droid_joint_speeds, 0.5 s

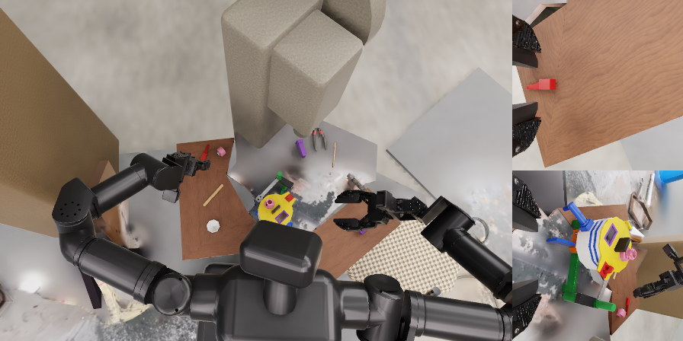R joints 140 -79 -111 -127 -49 -8 43, 280 -199 181, 6 82 -57, 100 -8 0, 55. L joints 87 111 65 -108 -76 -31 -26, 478 293 52, 47 -15 -87, 31 95 0, 39. Camera 20 58 1302, 32 1 -95, 6 -100 1

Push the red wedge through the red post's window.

[0.00, 0.00, 0.00, 0.00, 0.00, 0.00, 0.00, 0.34, 0.05, 0.10, -0.01, 0.11, 0.00, 0.05, 0.01, 0.52]
